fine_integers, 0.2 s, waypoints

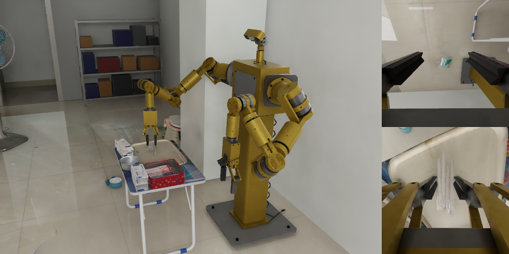R 492 -345 27, 0 1 -100, -95 31 0, 38. L 355 476 123, 2 -2 -100, -2 -100 2, 91. Camera 941 1613 866, -32 -88 -34, -94 34 0
49180,-34521,2651,-18427,25400,88,3766,35457,47551,12281,31175,-377,347,9100

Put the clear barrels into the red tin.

49875,-28973,4288,-19536,23934,189,3326,35471,47557,12285,31177,-373,355,9100
